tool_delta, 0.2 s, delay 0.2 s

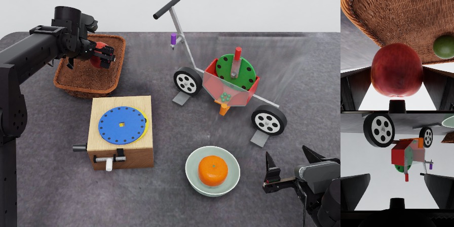R 272 603 377, -19 18 96, -98 0 -20, 88. L -204 622 730, 28 72 64, -92 0 40, 70. Camera 753, 1 78 63, 100 -1 0

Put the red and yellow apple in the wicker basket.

L507549576498496498490
